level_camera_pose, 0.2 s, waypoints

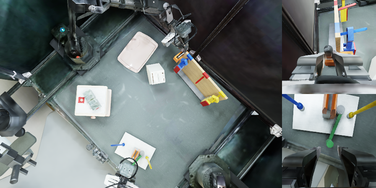R -60 802 -265, 19 96 23, 93 -10 -35, 34. L 218 736 329, 58 57 -58, -76 13 -64, 11. Camera 885, 0 99 14, 100 0 0
R485701184519596523593490465034 L554684332558557442424513436011

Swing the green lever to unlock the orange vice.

L554686332558558442424512436000
